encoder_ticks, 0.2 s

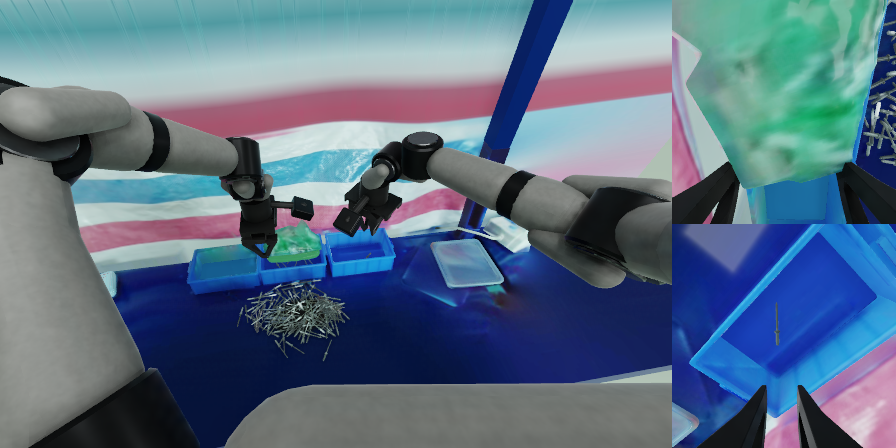R joints -44 12 -48 -69 -46 -15 -81, 565 -15 92, 0 0 -100, 60 80 0, 18. L joints 56 165 58 -97 65 28 -45, 534 213 80, 0 0 -100, -99 -13 0, 60. Torso joints 658. Base. Camera 63 62 618, 70 0 -71, -1 -100 0
1544,2187,1497,1263,1520,1875,1123,18,2685,3930,2711,941,2787,2369,1542,60,658,0,0,2048

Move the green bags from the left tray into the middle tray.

1544,2187,1497,1263,1520,1875,1123,19,2700,3937,2709,949,2787,2366,1544,55,658,0,0,2048
